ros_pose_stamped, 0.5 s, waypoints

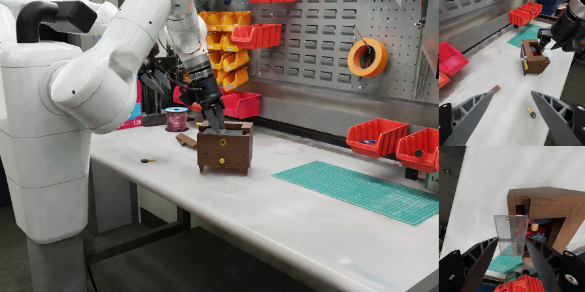R 483 -45 143, 18 -28 -94, 84 54 0, 48. L 493 238 222, 35 -57 -74, -86 -52 0, 68. Camera -434 -978 471, 67 69 -28, 72 -70 0
right_pose: {position: {x: 0.4831, y: -0.0451, z: 0.1434}, orientation: {x: 0.475, y: 0.864, z: -0.081, w: 0.149}}
right_gripper: {position: 0.0481}
left_pose: {position: {x: 0.4925, y: 0.2381, z: 0.2218}, orientation: {x: 0.813, y: -0.458, z: 0.314, w: 0.176}}
left_gripper: {position: 0.0675}

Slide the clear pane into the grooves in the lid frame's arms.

right_pose: {position: {x: 0.4851, y: -0.0421, z: 0.1430}, orientation: {x: 0.459, y: 0.871, z: -0.082, w: 0.155}}
right_gripper: {position: 0.0054}
left_pose: {position: {x: 0.4925, y: 0.2380, z: 0.2219}, orientation: {x: 0.813, y: -0.459, z: 0.314, w: 0.176}}
left_gripper: {position: 0.0667}
